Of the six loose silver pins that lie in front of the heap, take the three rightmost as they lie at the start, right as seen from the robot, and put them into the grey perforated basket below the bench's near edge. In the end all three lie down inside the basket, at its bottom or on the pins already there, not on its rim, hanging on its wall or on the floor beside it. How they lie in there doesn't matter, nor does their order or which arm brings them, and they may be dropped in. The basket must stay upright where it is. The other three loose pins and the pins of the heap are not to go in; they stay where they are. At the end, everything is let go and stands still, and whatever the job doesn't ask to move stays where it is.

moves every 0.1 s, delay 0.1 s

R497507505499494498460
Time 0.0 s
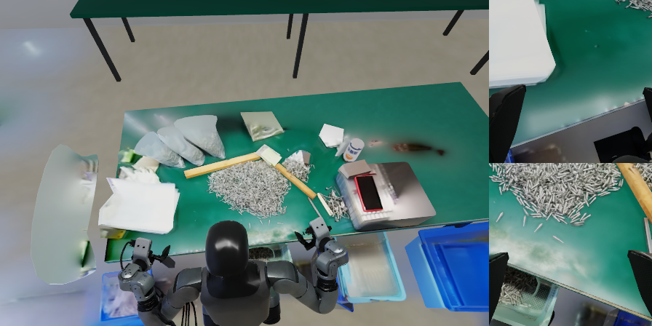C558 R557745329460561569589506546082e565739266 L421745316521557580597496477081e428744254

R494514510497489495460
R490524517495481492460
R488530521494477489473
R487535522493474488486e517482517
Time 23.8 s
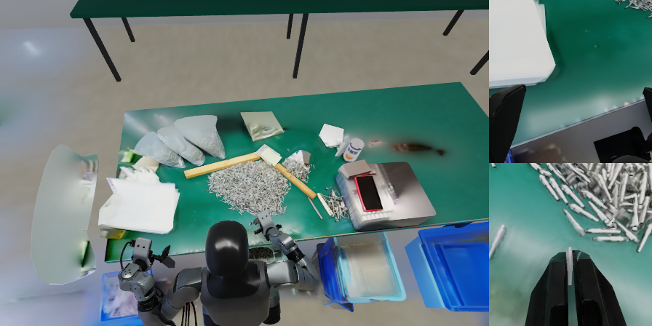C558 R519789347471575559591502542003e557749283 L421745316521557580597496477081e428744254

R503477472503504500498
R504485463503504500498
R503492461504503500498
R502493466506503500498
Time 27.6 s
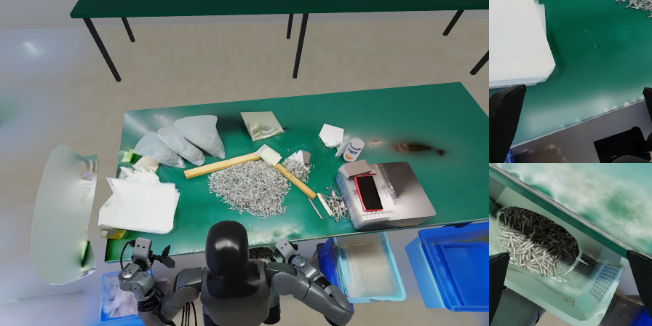C558 R534781317456575550577502564081e571719258 L421745316521557580597496477081e428744254

R504498504
R504499503
R504499503
R504500503
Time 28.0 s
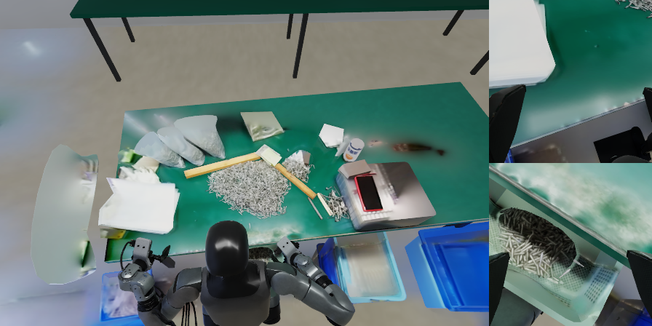C558 R535780317456574551576502565081e571718259 L421745316521557580597496477081e428744254

R503500502
R502500501
hold
hold
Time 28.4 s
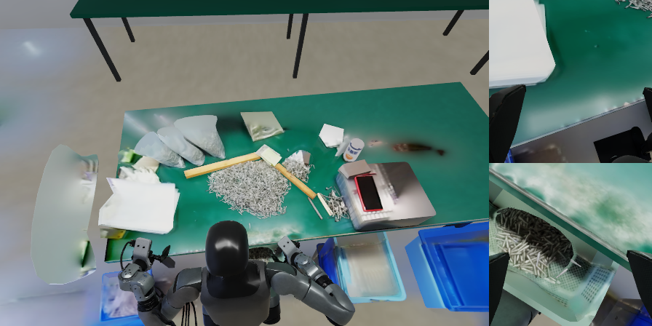C558 R535780318456574551577501564081e571718259 L421745316521557580597496477081e428744254

hold
hold
hold
hold
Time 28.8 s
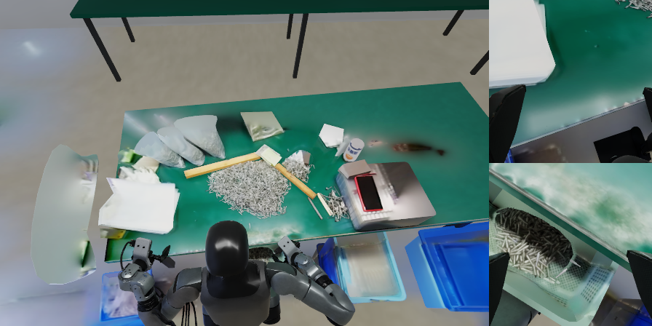C558 R535780318456574551577501564081e571718259 L421745316521557580597496477081e428744254

hold
hold
hold
hold
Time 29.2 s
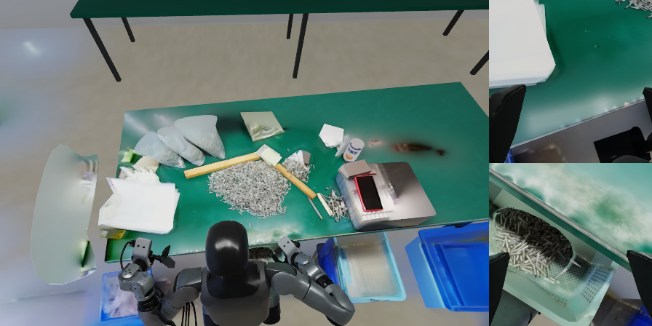C558 R535781318456574551577501564081e571718259 L421745316521557580597496477081e428744254

hold
hold
hold
hold
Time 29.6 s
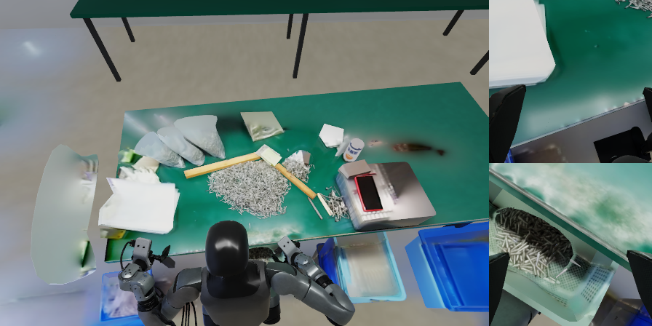C558 R535781318456574551577501564081e571718259 L421745316521557580597496477081e428744254

done
